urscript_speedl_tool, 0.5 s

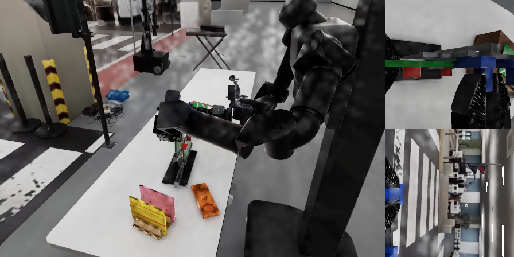R -25 478 965, -98 2 19, 19 -2 98, 16. L -66 548 881, 11 70 71, 98 3 -17, 7. Camera 797, 0 50 87, 100 0 0

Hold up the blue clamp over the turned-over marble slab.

speedl(in_tool([0.000, 0.000, 0.000, 0.00, 0.00, 0.00]), a=5) # right
rq_move(255) # right
speedl(in_tool([0.002, -0.003, -0.001, -0.04, 0.00, -0.03]), a=5) # left
rq_move(255) # left
